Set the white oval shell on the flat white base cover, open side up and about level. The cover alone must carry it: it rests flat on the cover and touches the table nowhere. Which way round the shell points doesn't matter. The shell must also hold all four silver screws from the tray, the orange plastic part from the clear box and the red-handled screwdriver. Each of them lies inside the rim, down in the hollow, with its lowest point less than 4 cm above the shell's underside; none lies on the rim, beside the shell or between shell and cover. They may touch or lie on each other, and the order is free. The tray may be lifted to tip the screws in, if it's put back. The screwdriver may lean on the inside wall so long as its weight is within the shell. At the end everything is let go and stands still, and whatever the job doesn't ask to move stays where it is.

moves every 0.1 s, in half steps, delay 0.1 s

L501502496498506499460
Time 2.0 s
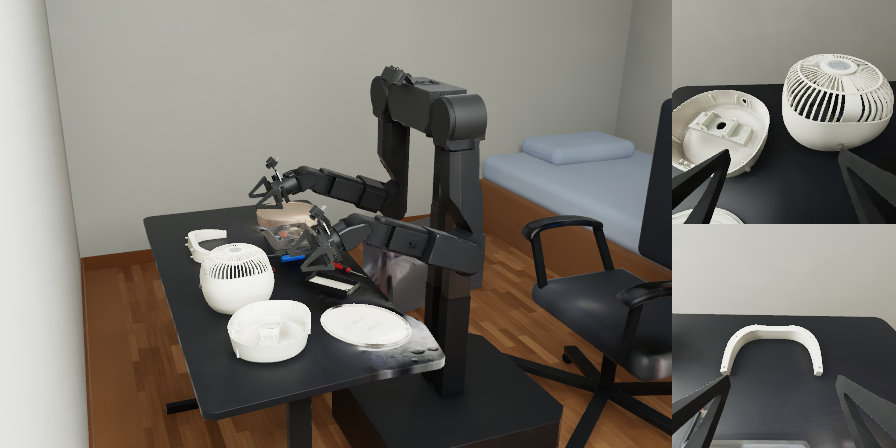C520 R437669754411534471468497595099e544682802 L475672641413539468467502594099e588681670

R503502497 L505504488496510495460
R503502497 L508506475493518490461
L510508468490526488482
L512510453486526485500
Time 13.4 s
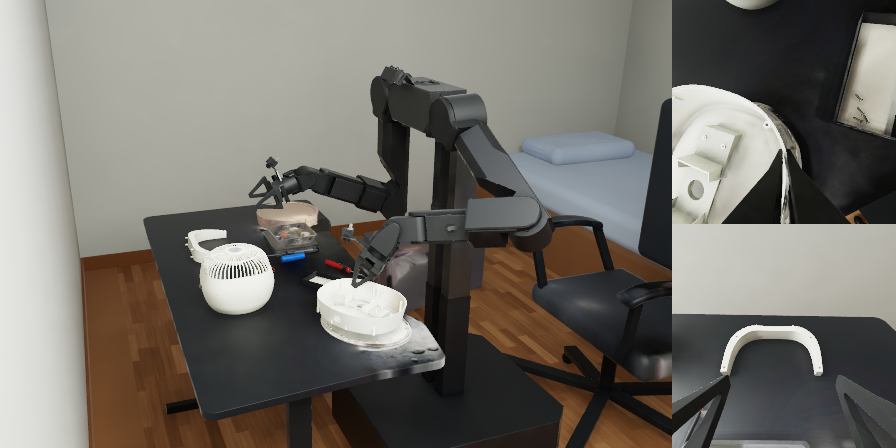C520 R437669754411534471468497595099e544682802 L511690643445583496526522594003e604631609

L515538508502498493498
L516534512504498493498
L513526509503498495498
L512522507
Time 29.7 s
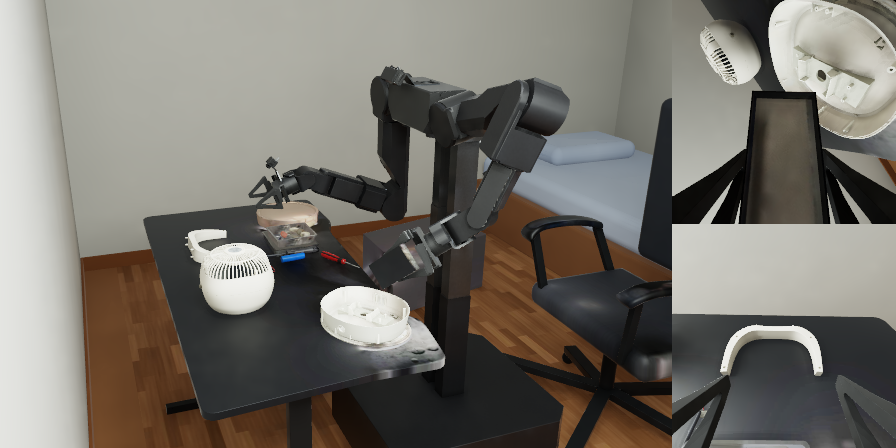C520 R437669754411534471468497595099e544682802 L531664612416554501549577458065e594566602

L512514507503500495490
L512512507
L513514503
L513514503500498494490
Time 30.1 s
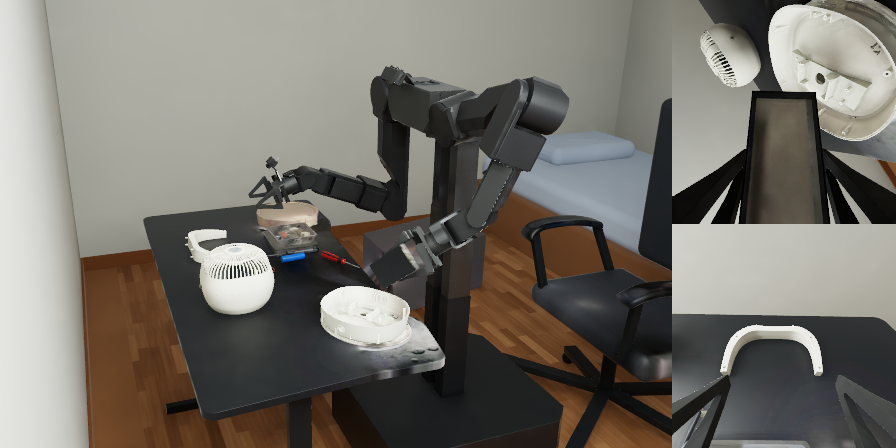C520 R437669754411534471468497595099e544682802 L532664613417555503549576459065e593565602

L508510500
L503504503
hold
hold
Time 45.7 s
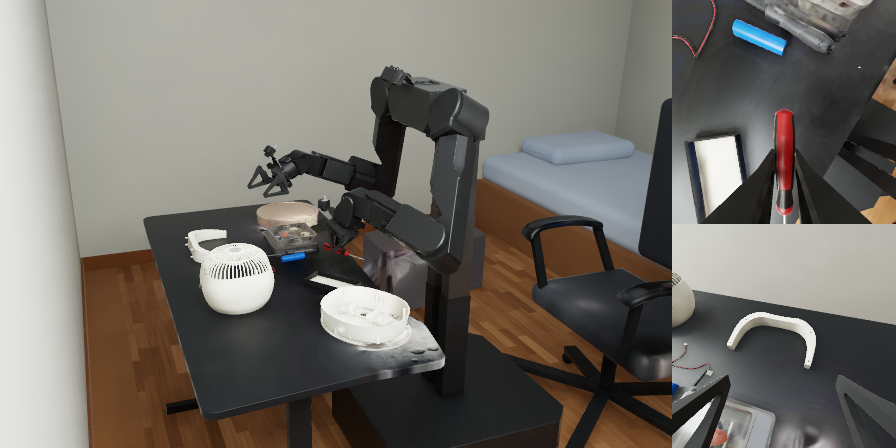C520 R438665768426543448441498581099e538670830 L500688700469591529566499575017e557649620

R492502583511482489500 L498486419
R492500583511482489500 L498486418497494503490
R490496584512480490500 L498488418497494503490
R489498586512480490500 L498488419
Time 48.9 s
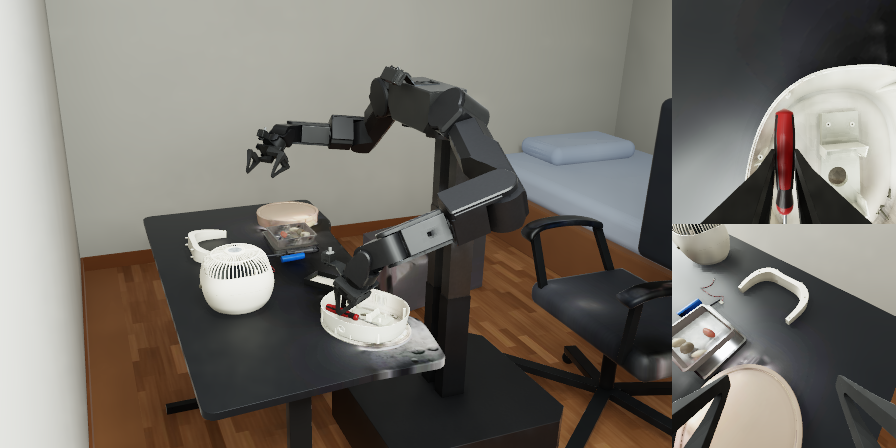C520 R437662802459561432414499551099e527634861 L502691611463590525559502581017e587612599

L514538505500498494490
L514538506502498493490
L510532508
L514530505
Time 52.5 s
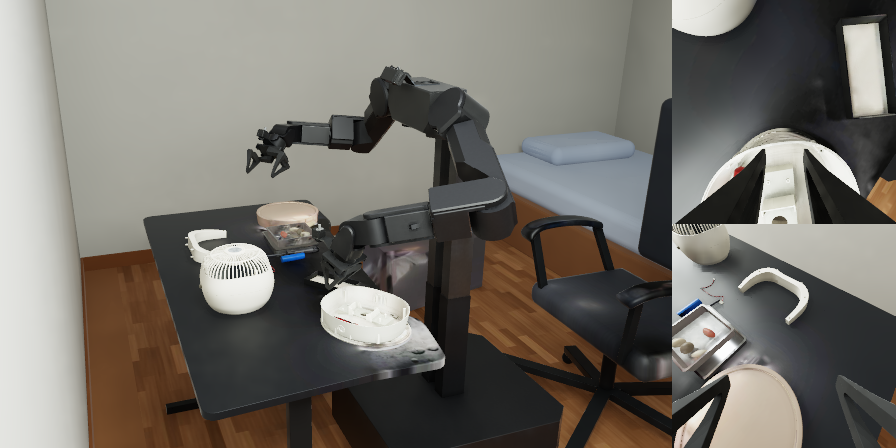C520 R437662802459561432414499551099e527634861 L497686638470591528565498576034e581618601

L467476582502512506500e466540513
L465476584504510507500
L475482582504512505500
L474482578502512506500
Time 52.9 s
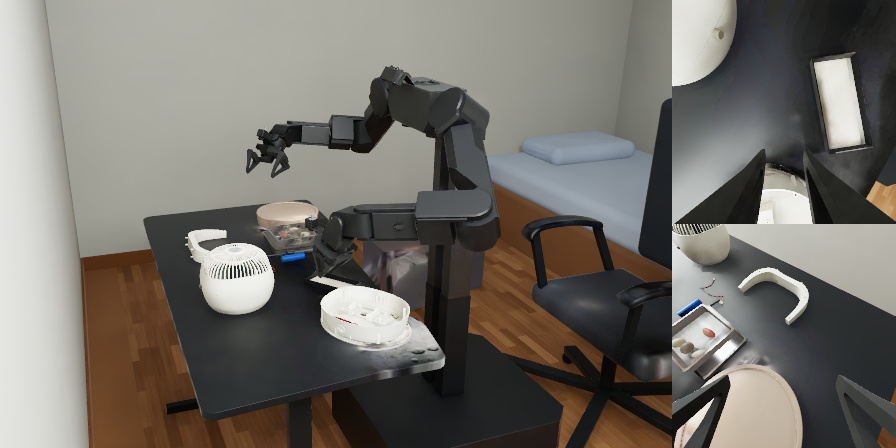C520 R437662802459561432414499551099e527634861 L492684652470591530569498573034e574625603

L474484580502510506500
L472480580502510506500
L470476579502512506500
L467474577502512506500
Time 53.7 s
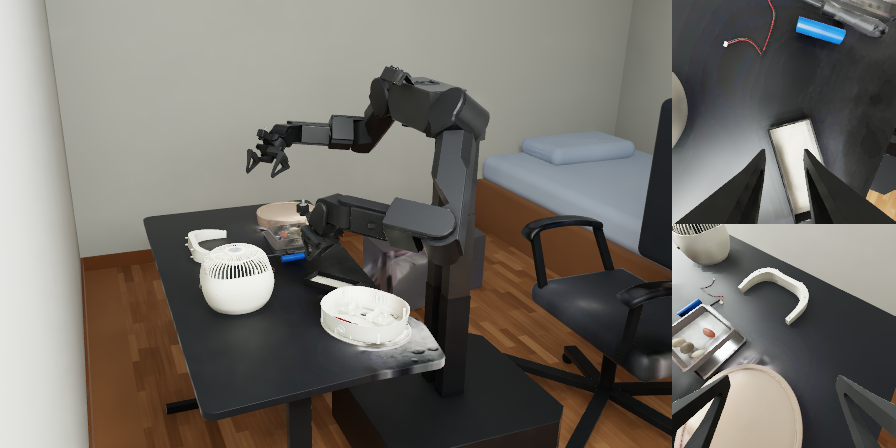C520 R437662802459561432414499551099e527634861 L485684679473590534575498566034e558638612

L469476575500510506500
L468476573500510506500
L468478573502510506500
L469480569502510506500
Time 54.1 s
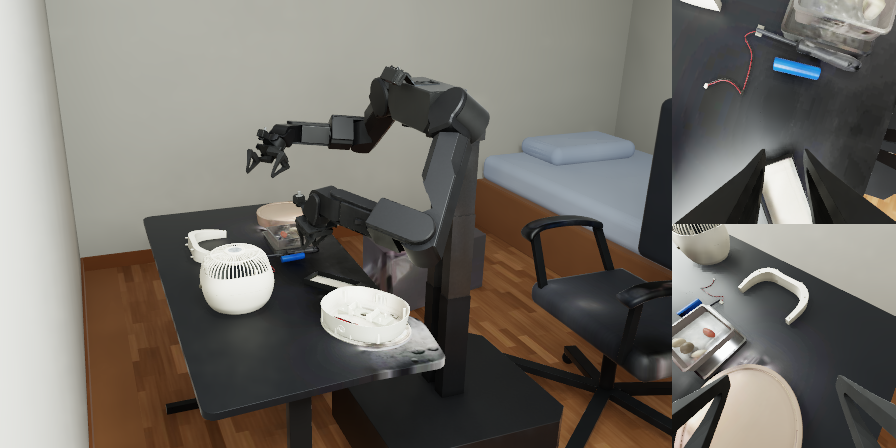C520 R437662802459561432414499551099e527634861 L481683696474589537579498561034e547644621

L468484565499508504500
L466486563497508505500
L466486565499508504500
L466486565499506504500e433484537
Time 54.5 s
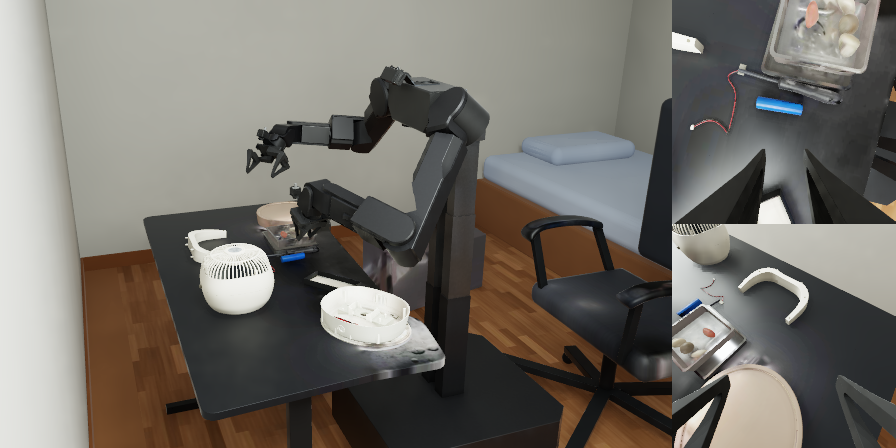C520 R437662802459561432414499551099e527634861 L477682709476589539583498556034e538648629

L468486563499506502500e433478537
L467484561497510503500
L466484565499508504500
L468490565499508502500
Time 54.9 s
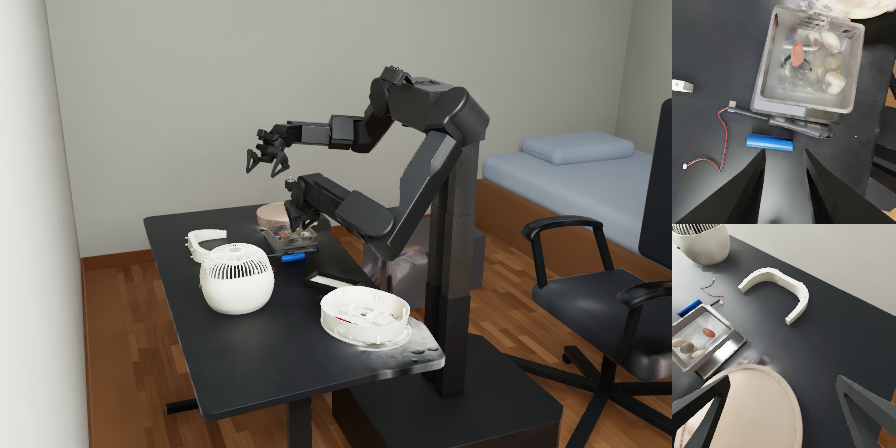C520 R437662802459561432414499551099e527634861 L472681724477588541585498552034e526647639

L468488563499506502500
L465486560497506505500
L468488559497506505500e446470544
L470492548497506505500e452466536
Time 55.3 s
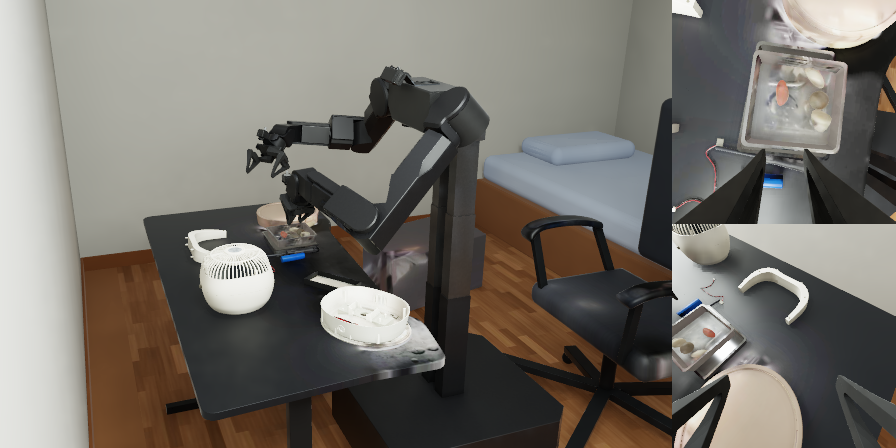C520 R437662802459561432414499551099e527634861 L468681739479588543588498548034e518647649

L473492530497506503500
L477498523
L481502520
L482500517
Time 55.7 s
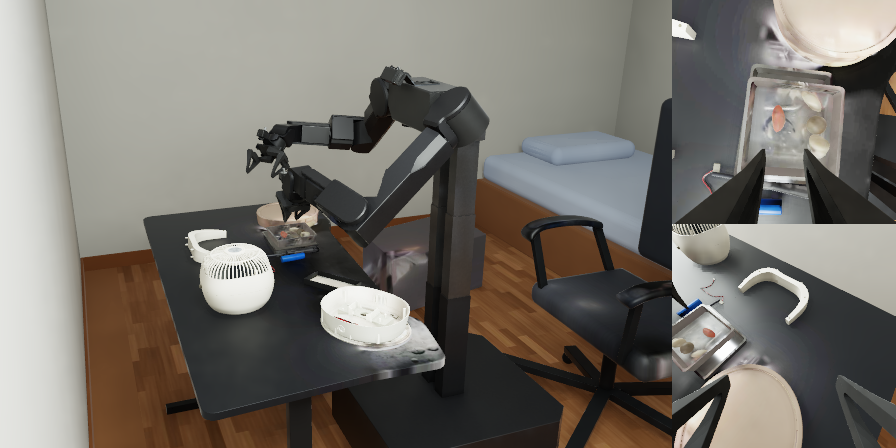C520 R437662802459561432414499551099e527634861 L465682746480588543589498546034e512645656

L485498513
L486496508497502505500e481478507
L485500506e483478505
L482500503
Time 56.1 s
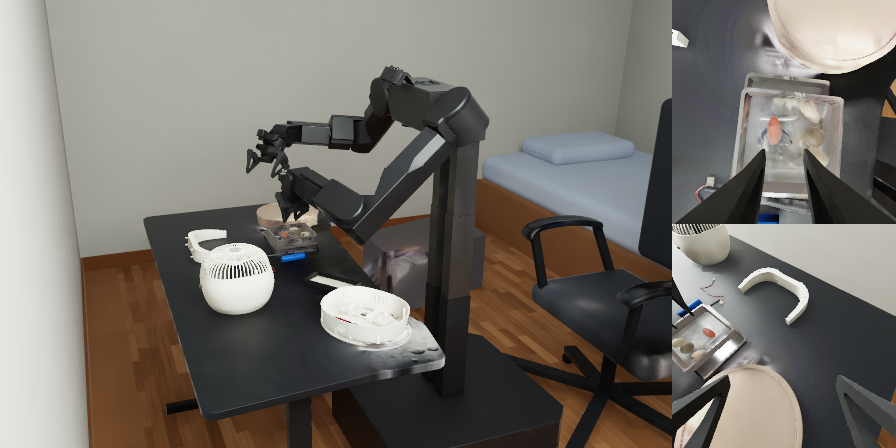C520 R437662802459561432414499551099e527634861 L465684749480588543589498545034e511645659

L483498505
L487498504
L489494499
L491492496
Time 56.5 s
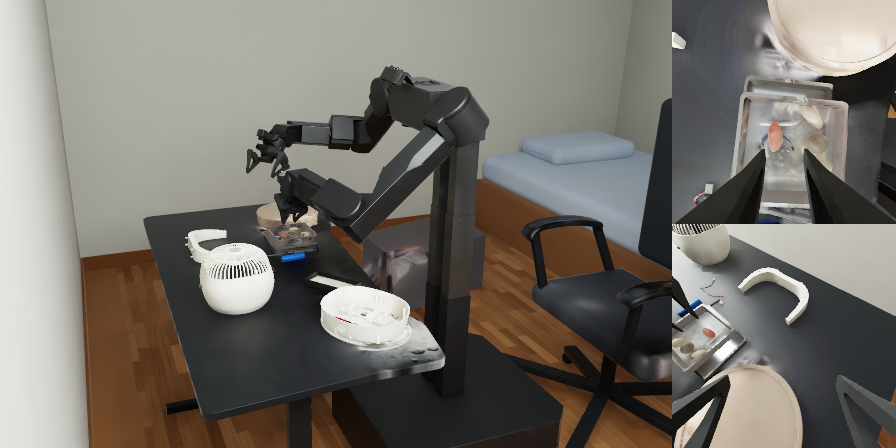C520 R437662802459561432414499551099e527634861 L464685751480588543589498545034e510644660

L491492496
L491492496
L491492496
L489490497
L491492496
L496496499
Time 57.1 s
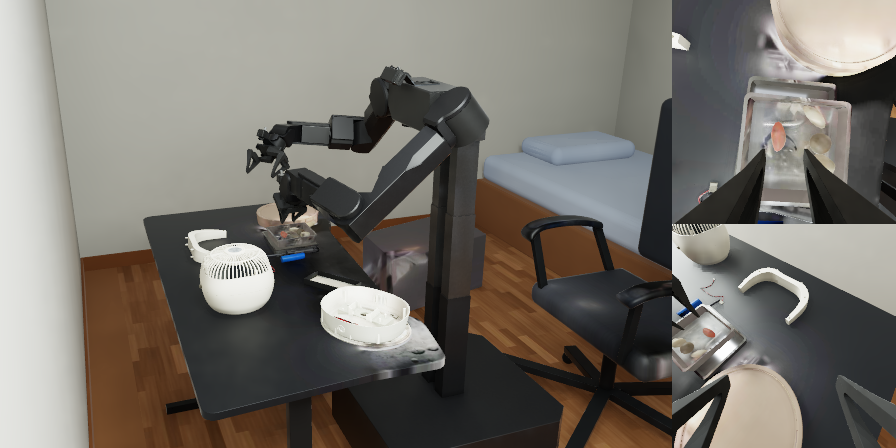C520 R437662802459561432414499551099e527634861 L463684750479588542589499545034e509643660

hold
hold
L499504498
L496510495
L496518493
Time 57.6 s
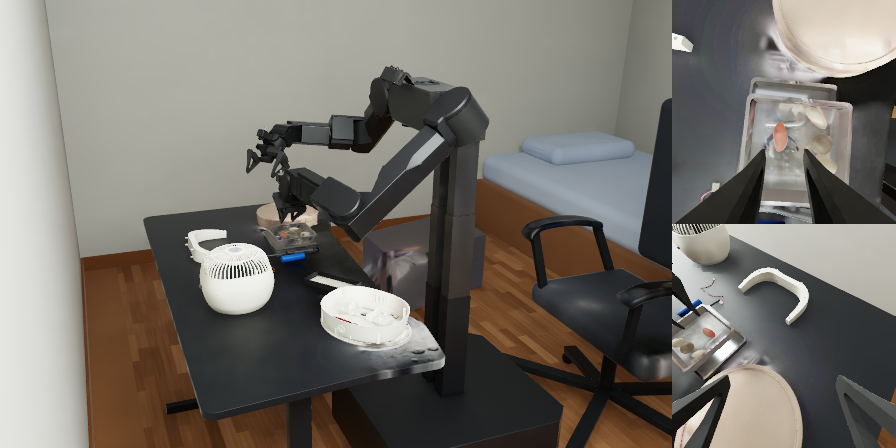C520 R437662802459561432414499551099e527634861 L462684750479588543589500545034e509643660

L495522491
L498520492
L499520496
L500522500
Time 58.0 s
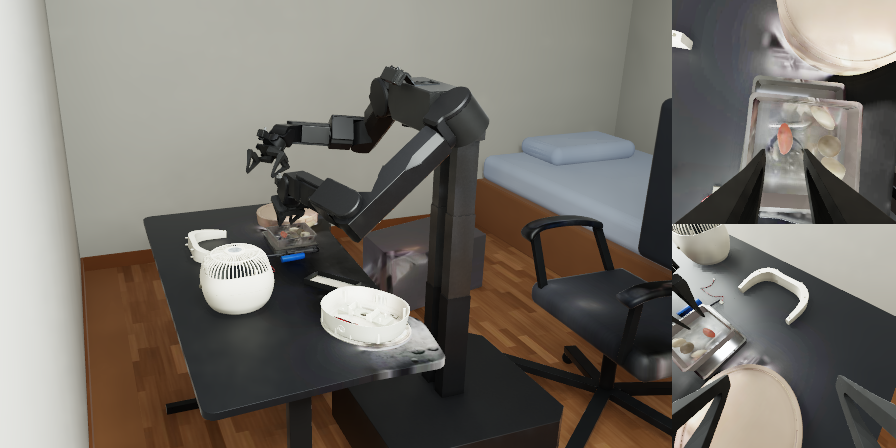C520 R437662802459561432414499551099e527634861 L461687750478588543589500545034e509643660

L503522503
L506520507
L506518507
L505514505
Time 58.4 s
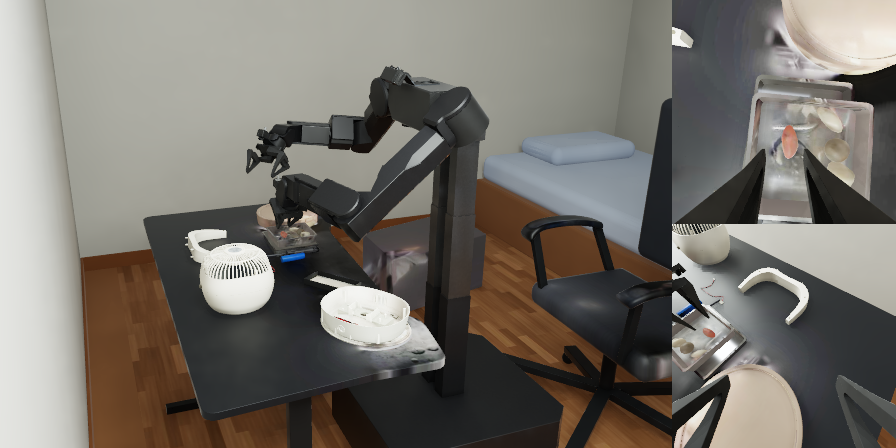C520 R437662802459561432414499551099e527634861 L460688750478588542589501545034e509643661

L507510502
L507508502
L507508502
L507508502
L509508504
L507508504
L507508504
L507506502
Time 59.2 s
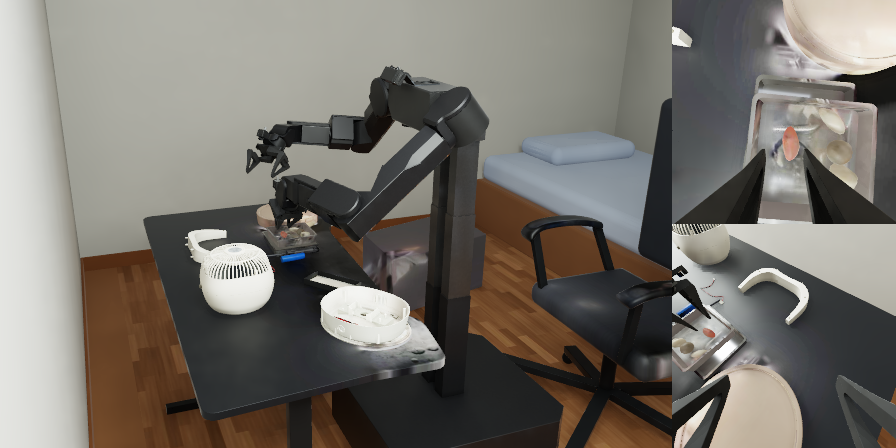C520 R437662802459561432414499551099e527634861 L459689750478588542589501545034e508643661

L504506501
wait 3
L502502499
L502504501
L502508506
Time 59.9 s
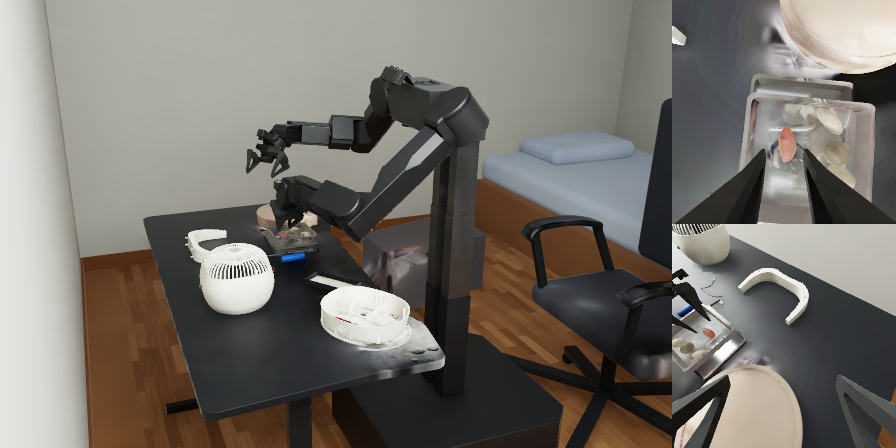C520 R437662802459561432414499551099e527634861 L460690751478588542589500545034e509644662

L500512506
L499514511
L499516511
L496518509
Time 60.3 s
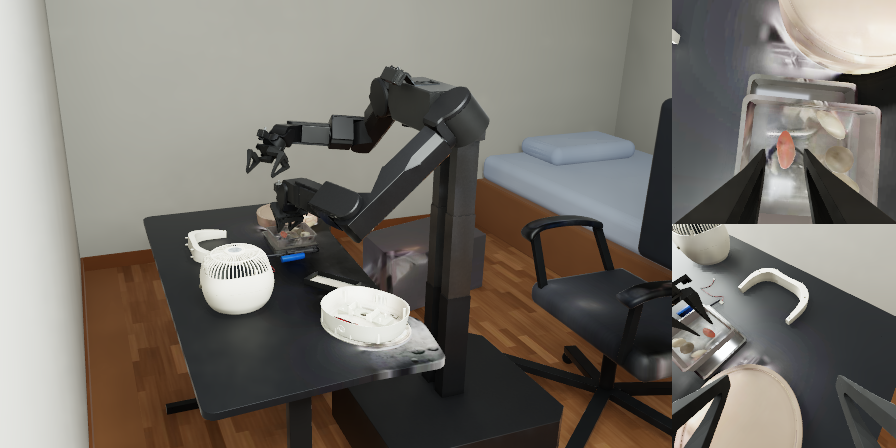C520 R437662802459561432414499551099e527634861 L460693752478588542589501545034e509644663

L496518507
L495514505
L497510505
L499504504500498500496
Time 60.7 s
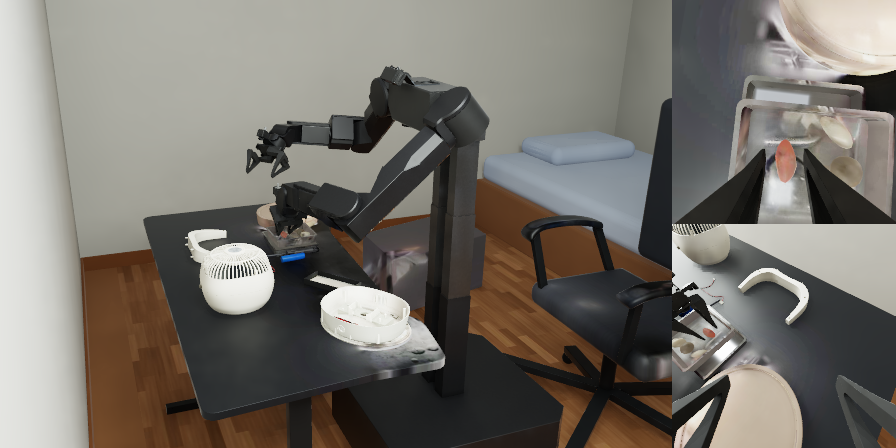C520 R437662802459561432414499551099e527634861 L459696753478588542589500545034e509645665

hold
hold
L501496502
L501496502
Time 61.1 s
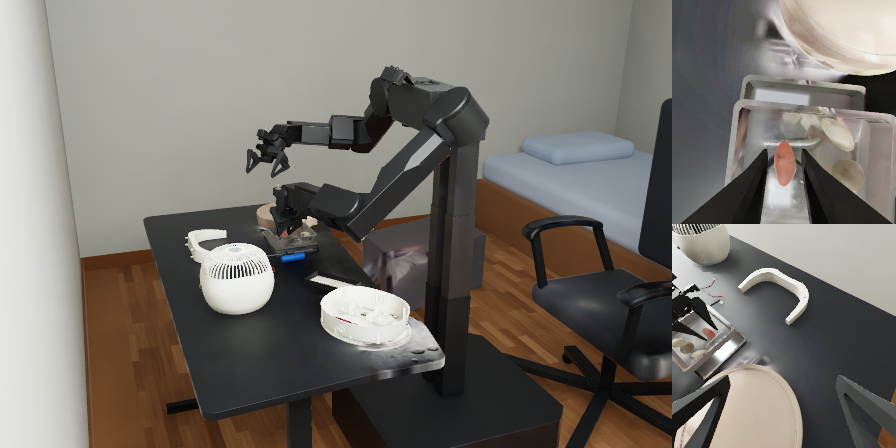C520 R437662802459561432414499551099e527634861 L459696753478588542589500545030e509645665

L501496502
L501496502500500500495
L501498502500500500495
hold
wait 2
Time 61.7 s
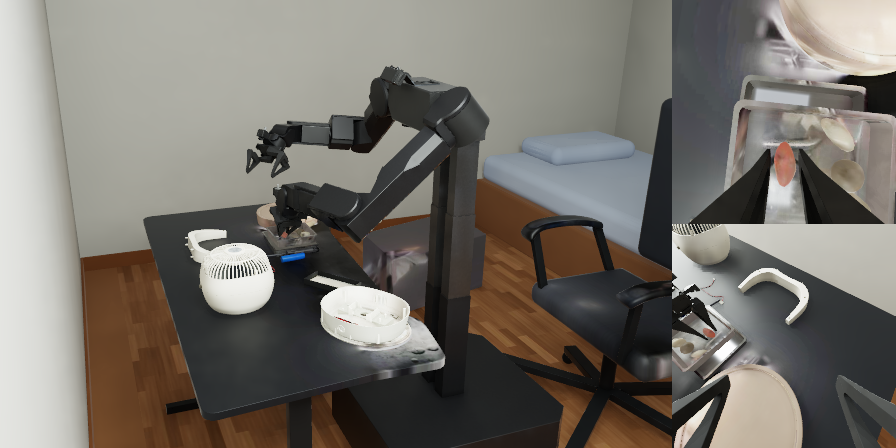C520 R437662802459561432414499551099e527634861 L459696753478588542589500546025e509645665

hold
L498498501500500500485
L500500500500500500485
L500498500500500500494
L500500500500500500494
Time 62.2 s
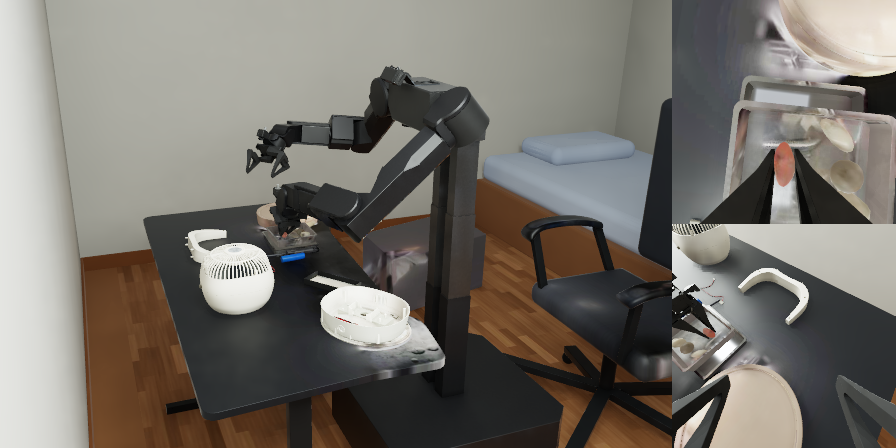C520 R437662802459561432414499551099e527634861 L459696753478588542589500546017e509645665

L499500498500500500494
L499486498500500500504
L498472499
L498452501
L496436501
L489434499
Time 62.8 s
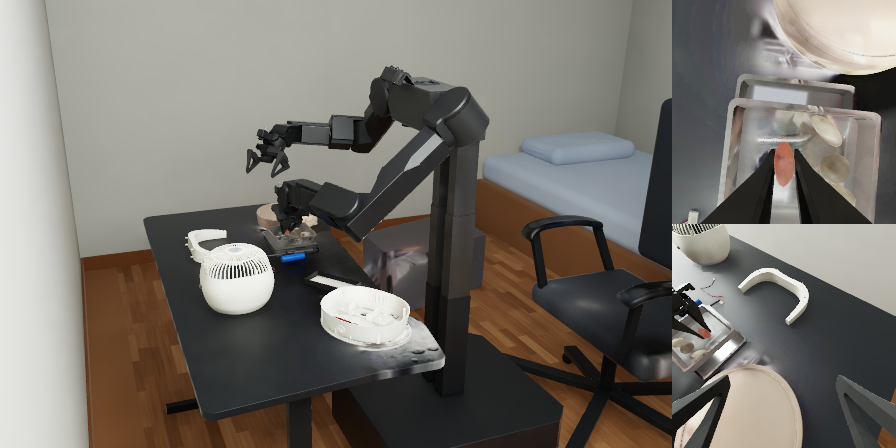C520 R437662802459561432414499551099e527634861 L462694754481589541589499545017e509645665

L482440495502500506500
L483462492
L488476493
L490484492
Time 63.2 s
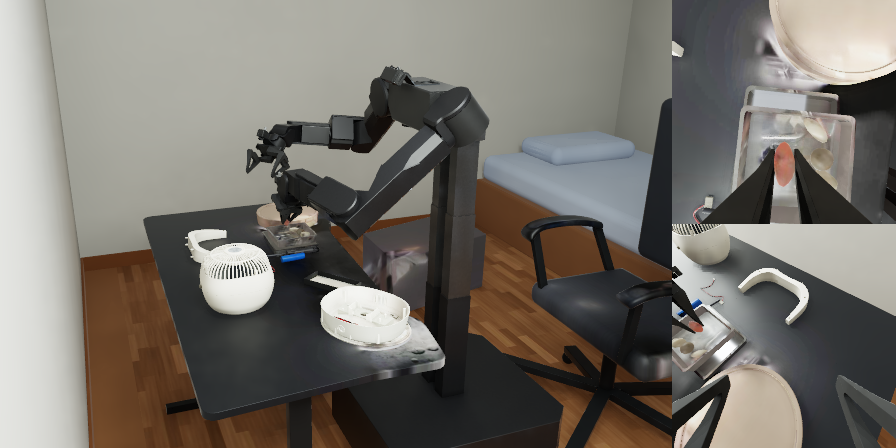C520 R437662802459561432414499551099e527634861 L461687754480589541589499545017e507643665

L490484492
L490486492
L490486492
L490488492
L493492496
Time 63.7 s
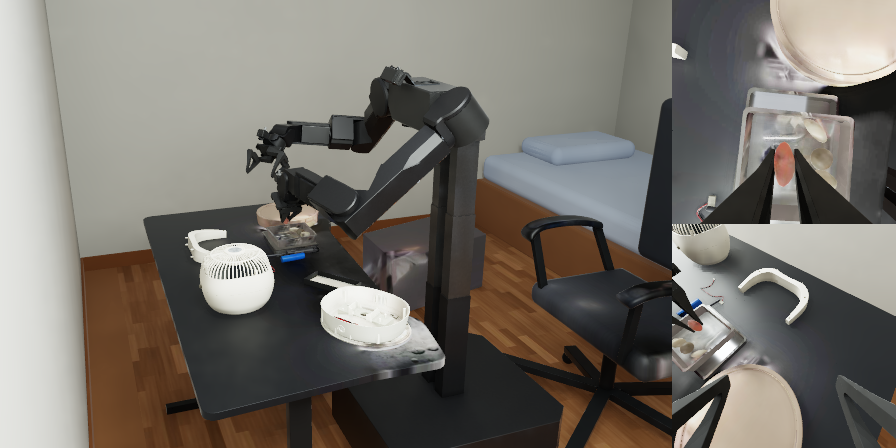C520 R437662802459561432414499551099e527634861 L461686755479589542589500545017e507643665

L497498497
hold
hold
L505500488500502500500
L508500477
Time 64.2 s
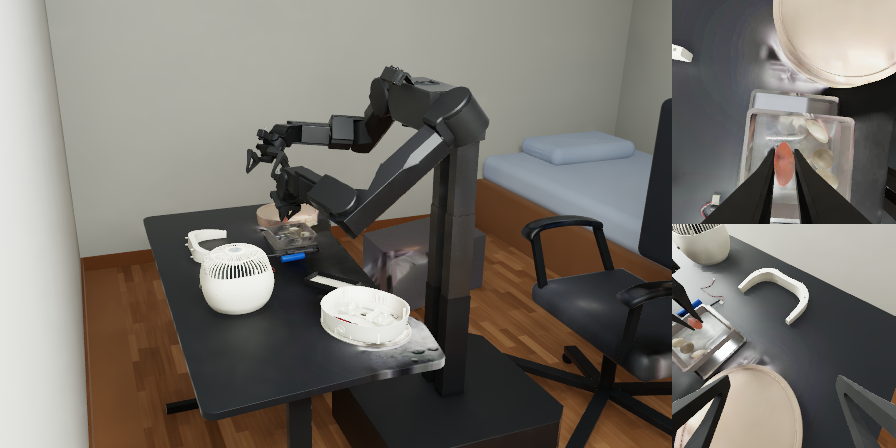C520 R437662802459561432414499551099e527634861 L460684754479588542589500545017e507642663

L514502455500504500500
L521504442498508501500
L525502433498508501500
L529500432500508500500
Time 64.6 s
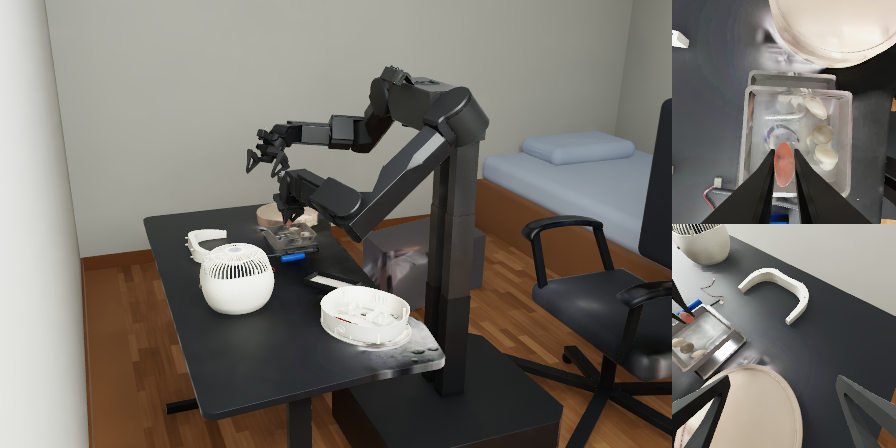C520 R437662802459561432414499551099e527634861 L464685746481588543591500541017e510642656

L529498432499508502500
L529500432498508501500
L529498434500510500500
L527498432499508502500
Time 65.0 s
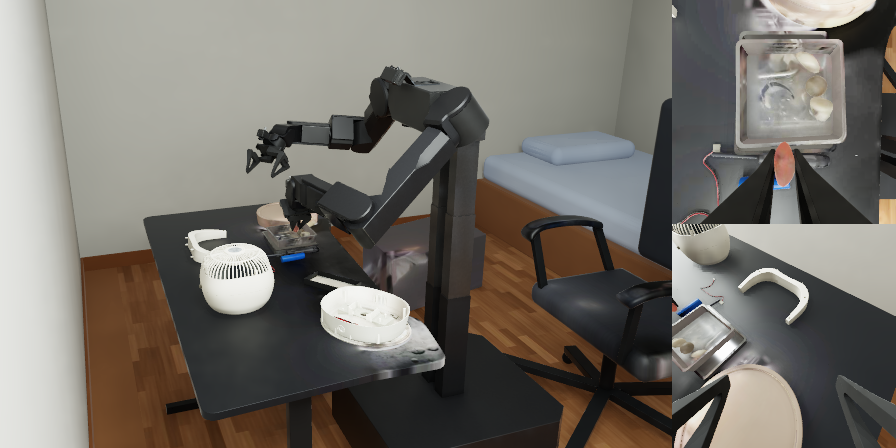C520 R437662802459561432414499551099e527634861 L471685734485589544594499534017e516640644

L528498428498508501500e542494443
L531500433500510500500e543494447
L530502436502506499500
L537508432498508499500
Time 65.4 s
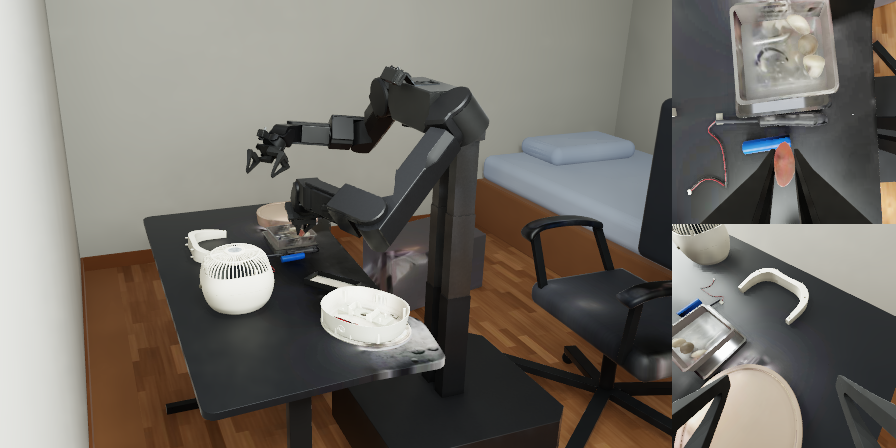C520 R437662802459561432414499551099e527634861 L476683720487588545596501527017e523638633

L535508432498508499500
L536506434499508498500
L531504433499508498500
L531502431498506499500
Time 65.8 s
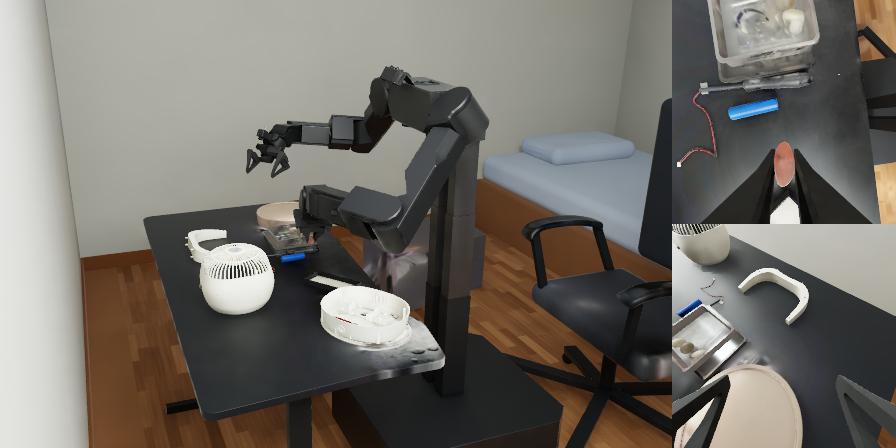C520 R437662802459561432414499551099e527634861 L482684709490589545598500520017e530635624

L526500430498506501500
L529498432498508501500
L526500429496506501500e549484466
L526500429498508501500e549484468
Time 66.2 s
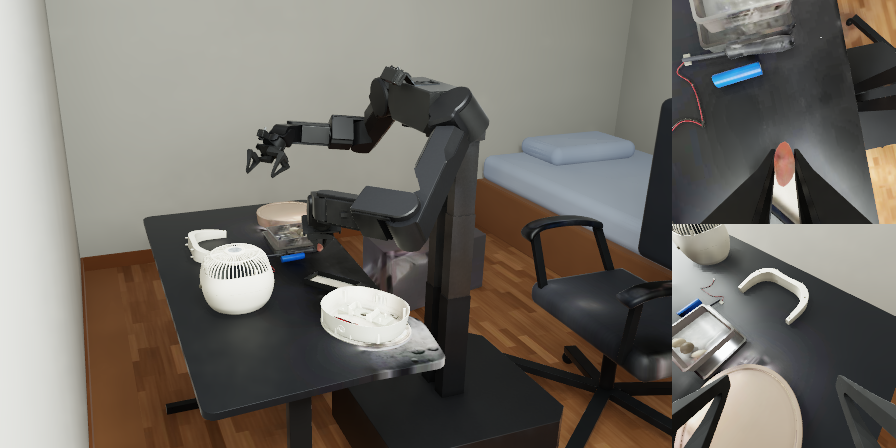C520 R437662802459561432414499551099e527634861 L490684695495589546599499513017e540629615

L529504432500506500500
L532514429498504499500
L534512428497504497500
L534512428497506497500
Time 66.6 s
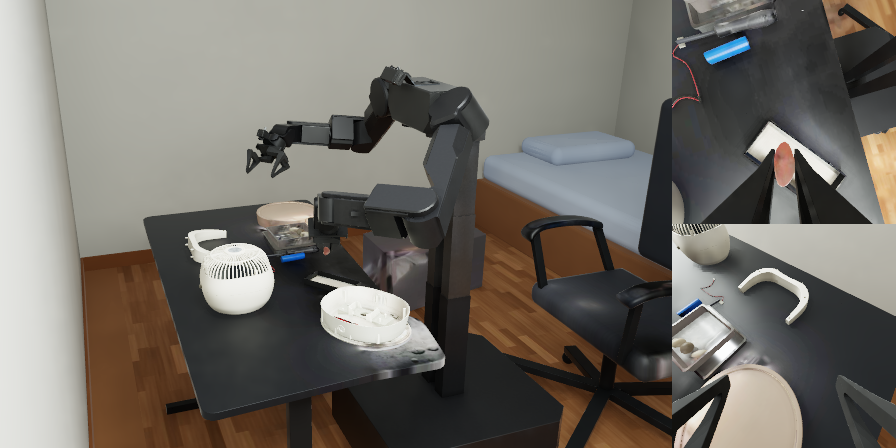C520 R437662802459561432414499551099e527634861 L495682683497588547600501505017e548624609

L534514426497506497500
L531514423497502497500
L533516423497502497500
L536516426498504494500
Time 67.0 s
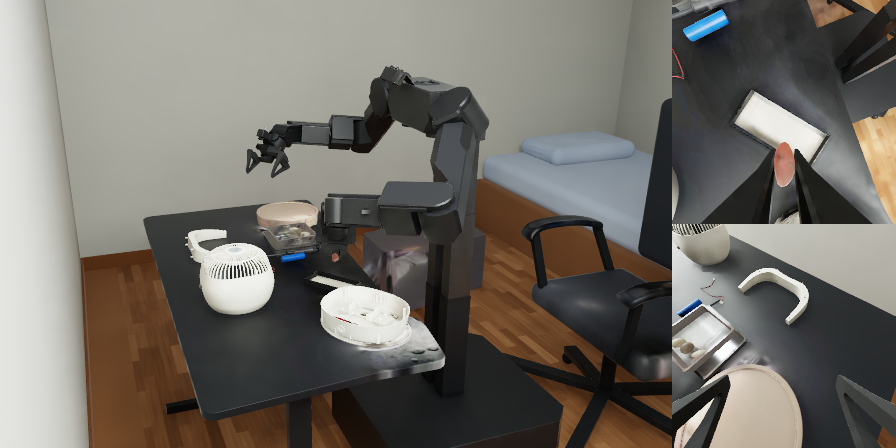C520 R437662802459561432414499551099e527634861 L501682670499589546600503497017e556620605

L538520427496504495500
L536518428496502495500
L541516431500502494500
L539516429498502494500
